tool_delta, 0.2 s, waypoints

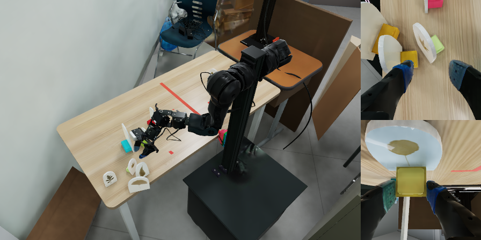R 299 1019 1181, 58 70 42, -58 0 81, 31. L -187 947 665, -54 73 -43, -57 6 82, 42. Camera 1048, 0 74 68, 100 0 0

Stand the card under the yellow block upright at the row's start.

R501499500500501499489 L500500500500500500499
